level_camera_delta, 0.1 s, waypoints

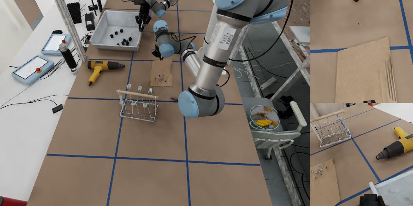R -104 798 1264, -19 63 -76, -89 21 40, 24. L 47 854 979, 5 96 27, 99 -3 -11, 8. Camera 1000, 0 82 57, 100 0 0

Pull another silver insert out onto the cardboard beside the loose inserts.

R432527599535521473476 L540573438473495505492
